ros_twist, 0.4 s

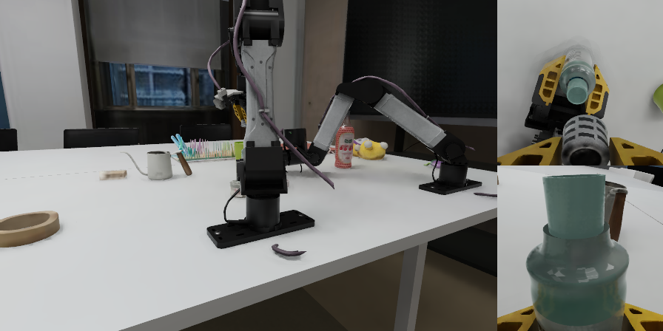R 378 155 45, 21 98 -8, 96 -19 18, 39. L 358 172 188, 19 -7 -98, 98 11 18, 26. Camera -404 538 219, 88 -43 -21, -44 -90 0

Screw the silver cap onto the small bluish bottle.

right_twist: {linear: {x: 0.000, y: 0.000, z: -0.001}, angular: {x: 0.00, y: 0.00, z: 0.00}}
right_gripper: {position: 0.029}
left_twist: {linear: {x: 0.000, y: -0.001, z: -0.001}, angular: {x: -0.01, y: 0.00, z: 0.00}}
left_gripper: {position: 0.016}
